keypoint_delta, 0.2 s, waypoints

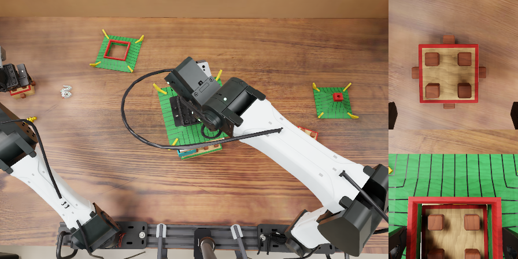R -1 619 303, -15 87 48, 97 4 24, 76. L -567 764 449, -10 93 35, 95 -1 32, 94. Camera 837, -1 93 36, 100 1 0

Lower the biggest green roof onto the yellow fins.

R496514495543503511464496493 L500500500504500501496501499
